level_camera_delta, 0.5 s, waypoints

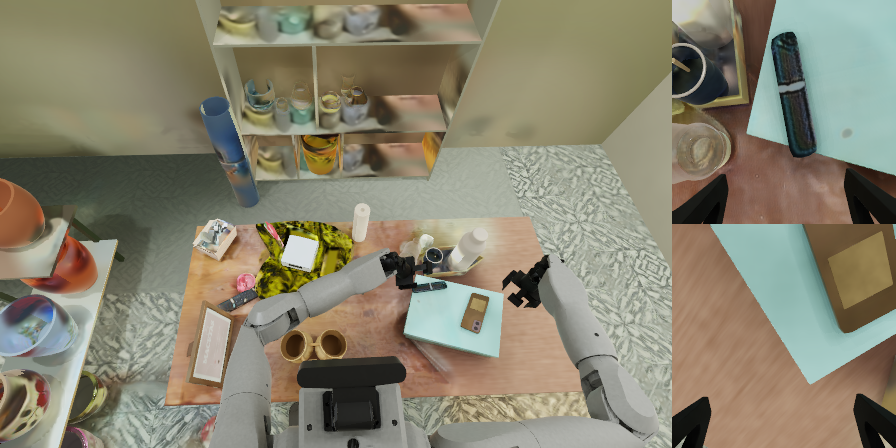R 671 1230 403, -9 98 -15, -66 5 75, 88. L 308 1245 483, 57 82 5, -3 9 -100, 71. Camera 1452, 1 87 50, 100 -1 0

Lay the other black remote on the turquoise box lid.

R500500500500500500499 L306542555503476503501
